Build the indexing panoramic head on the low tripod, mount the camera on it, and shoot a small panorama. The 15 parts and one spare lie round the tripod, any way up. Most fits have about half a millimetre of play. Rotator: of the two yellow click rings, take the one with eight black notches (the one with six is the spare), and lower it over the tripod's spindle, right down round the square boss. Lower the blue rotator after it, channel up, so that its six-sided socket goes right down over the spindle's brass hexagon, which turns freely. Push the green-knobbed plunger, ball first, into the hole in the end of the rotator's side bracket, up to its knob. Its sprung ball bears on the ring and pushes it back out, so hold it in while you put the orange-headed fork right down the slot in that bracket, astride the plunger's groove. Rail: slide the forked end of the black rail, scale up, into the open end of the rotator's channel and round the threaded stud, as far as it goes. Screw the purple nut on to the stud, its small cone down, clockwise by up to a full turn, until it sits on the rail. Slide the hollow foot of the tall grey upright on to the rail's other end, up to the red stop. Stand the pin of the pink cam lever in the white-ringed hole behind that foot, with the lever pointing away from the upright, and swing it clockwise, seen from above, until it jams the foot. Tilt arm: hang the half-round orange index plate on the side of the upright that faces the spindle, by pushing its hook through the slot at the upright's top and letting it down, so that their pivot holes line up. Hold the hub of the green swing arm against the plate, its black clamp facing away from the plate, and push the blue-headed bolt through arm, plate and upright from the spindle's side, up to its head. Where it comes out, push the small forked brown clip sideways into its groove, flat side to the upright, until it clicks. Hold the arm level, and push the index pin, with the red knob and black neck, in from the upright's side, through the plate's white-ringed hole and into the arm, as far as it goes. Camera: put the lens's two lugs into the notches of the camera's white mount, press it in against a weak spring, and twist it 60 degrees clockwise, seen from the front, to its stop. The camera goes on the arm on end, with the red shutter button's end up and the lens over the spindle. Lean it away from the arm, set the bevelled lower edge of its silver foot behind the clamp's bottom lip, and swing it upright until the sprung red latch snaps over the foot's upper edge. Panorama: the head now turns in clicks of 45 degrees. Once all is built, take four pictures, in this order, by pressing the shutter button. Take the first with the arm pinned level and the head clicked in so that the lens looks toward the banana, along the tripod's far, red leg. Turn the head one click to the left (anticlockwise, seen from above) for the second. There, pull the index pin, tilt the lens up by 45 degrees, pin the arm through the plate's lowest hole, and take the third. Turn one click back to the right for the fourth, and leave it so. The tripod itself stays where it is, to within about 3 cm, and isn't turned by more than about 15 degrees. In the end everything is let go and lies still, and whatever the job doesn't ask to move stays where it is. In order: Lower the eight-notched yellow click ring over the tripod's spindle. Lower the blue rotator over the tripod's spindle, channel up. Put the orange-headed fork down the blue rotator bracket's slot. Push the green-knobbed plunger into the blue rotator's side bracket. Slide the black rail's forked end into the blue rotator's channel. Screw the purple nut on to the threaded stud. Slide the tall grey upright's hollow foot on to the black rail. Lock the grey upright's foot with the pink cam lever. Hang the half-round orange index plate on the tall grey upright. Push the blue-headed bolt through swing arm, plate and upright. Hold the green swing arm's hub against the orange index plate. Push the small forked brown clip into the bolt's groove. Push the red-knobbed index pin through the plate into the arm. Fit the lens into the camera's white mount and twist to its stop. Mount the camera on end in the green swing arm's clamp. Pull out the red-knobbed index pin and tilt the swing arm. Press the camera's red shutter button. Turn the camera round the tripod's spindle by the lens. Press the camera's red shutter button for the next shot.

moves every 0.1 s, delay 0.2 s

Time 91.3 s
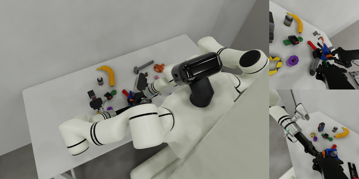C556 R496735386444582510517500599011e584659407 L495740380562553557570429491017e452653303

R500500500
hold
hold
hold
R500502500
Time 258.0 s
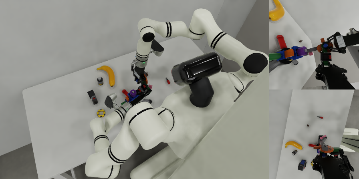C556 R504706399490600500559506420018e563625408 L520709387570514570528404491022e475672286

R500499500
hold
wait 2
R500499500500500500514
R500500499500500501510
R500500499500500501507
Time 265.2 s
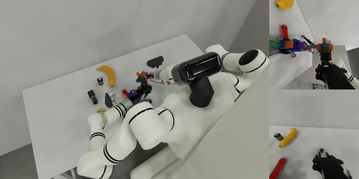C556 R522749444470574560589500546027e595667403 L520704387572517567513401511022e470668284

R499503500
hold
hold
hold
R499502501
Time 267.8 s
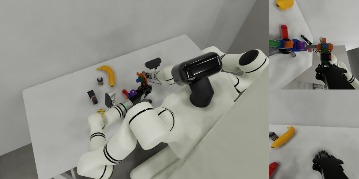C556 R520757450469574560589500546027e591668401 L520704387572517567513401511022e470668284

hold
hold
R499500500500500500473
R499500500500500500473
R499499500501500500486
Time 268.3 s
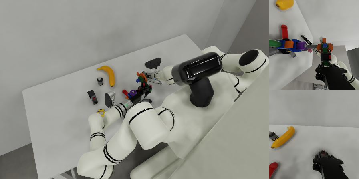C556 R520757450469574560589501546021e591668401 L520704387572517567513401511022e470668284

R500499500501500500486
R500500500500500500486
hold
hold
hold
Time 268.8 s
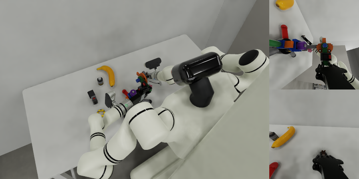C556 R520757449469574560589500546015e591668401 L520704387572517567513401511022e470668284

hold
R500490500
R500480500500499499490
R499478495498492496490
R499480490496487494490
R500483489496485494490
R499485489496484494490
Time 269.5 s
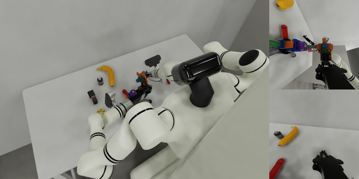C556 R519750447467577555585498553015e593663406 L520704387572517567513401511022e470668284

R498486488496483495490
R498486488496483495490
R499487488496483496490
R497485488497483497490e508478510
R498486487497483498490e508480508
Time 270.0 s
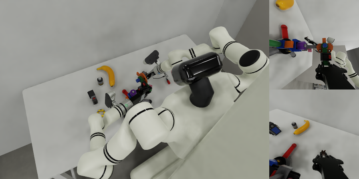C556 R519744439461585537563495577015e597650415 L520704387572517567513401511022e470668284

R498487485496483499490
R498486487497482499490
R496485488497482500490
R496485488497483501490e508488503
R497485489497484501490e511496501
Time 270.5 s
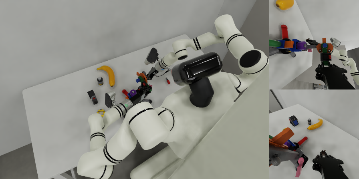C556 R518738430455588517532499595015e600638419 L520704387572517567513401511022e470668284

R502490486496485501490
R502491487497485502490
R499489487497484504490
R501490486497484503490
R502491485496485503490
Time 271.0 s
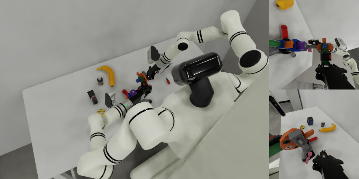C556 R516731423450586497497502600015e604635419 L520704387572517567513401511022e470668284

R501490484496484505490
R500491483497485506490
R501492483497485506490
R500491482497484507490
R500491482497485507490
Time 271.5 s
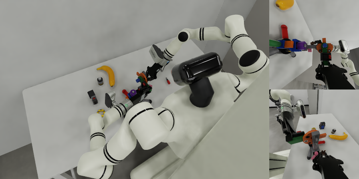C556 R515724415446581478465502594015e607640418 L520704387572517567513401511022e470668284

R500491484497488506490
R499490487498490506490
R499488492499494504490
R500487495498497501490
R500491498
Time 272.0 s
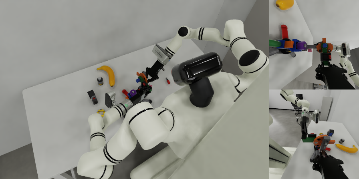C556 R515719408443573463443499582015e607644417 L520704387572517567513401511022e470668284

R499497500
hold
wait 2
R499497499500500501490
R499496499
R499495499499500502490
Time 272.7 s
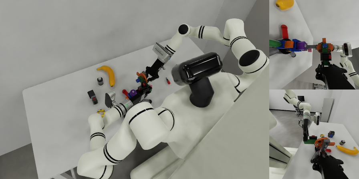C556 R515716408444573460442499581015e607643417 L520704387572517567513401511022e470668284

R499495499
R500496500498500501490
R499496500
hold
hold
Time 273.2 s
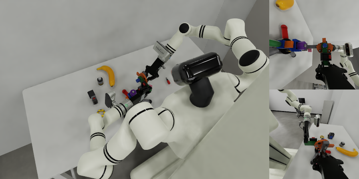C556 R514714407442571459441499581015e608643417 L520704387572517567513401511022e470668284

R499498499
R499497498
R499497498
R498497499
R498497499
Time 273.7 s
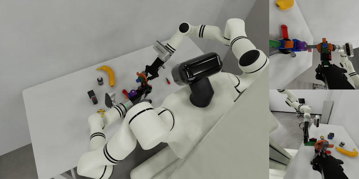C556 R514713407442571459442499581015e608643417 L520704387572517567513401511022e470668284

R499496499
R499495499
R498495499
R498496499
R499496499
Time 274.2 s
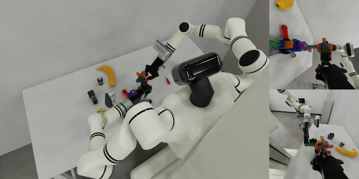C556 R514712407442571459442499581015e608642417 L520704387572517567513401511022e470668284

R499495499
R499495498
R499496498
R499496499
R498496499
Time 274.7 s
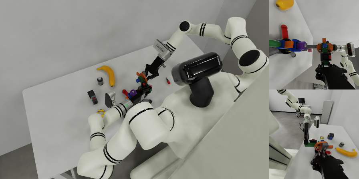C556 R514711407442571459442499581015e608642418 L520704387572517567513401511022e470668284

R499495499
R499495499
R499495499
R499496499
R499496499
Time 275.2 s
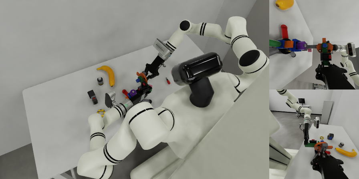C556 R514710407442571459442499581015e608641418 L520704387572517567513401511022e470668284

R499496499
R499497499
R498497499
R500500500
hold
hold
